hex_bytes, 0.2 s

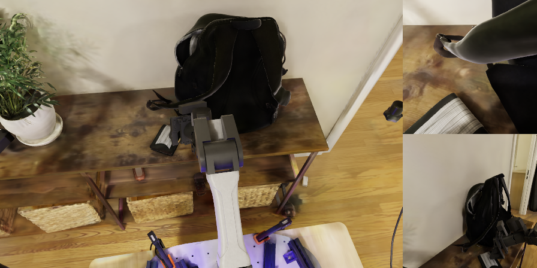R -71 969 625, -51 51 69, 86 27 44, 70. Camera 999, 1 84 54, 100 -1 0

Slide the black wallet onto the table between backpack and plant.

7D080D8358008008000EE
